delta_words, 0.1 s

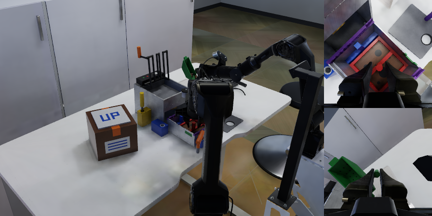R 169 640 1384, -67 27 69, 67 61 42, 14. L 124 712 1061, 1 92 38, 100 0 -5, 30. Camera 762, 0 52 86, 100 0 0

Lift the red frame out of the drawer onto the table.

R right 6 up 2 near 4 tipaway 6 tipleft 10 close 14 L right 0 close 26
